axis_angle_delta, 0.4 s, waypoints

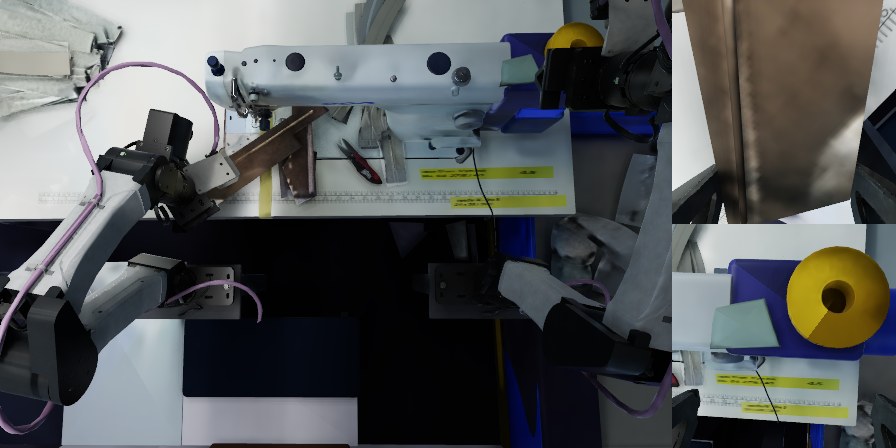R 273 -323 297, 44 3 -90, 2 -100 -3, 90. L 164 256 43, 3 1 -100, -83 -56 -3, 64. Camera 23 -21 853, 11 2 -99, 0 -100 -2

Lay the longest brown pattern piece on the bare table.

left position: -0.3 16.0 0.1; rotation: -0.07 0.02 -1.00 16.3; gripper: 6.0
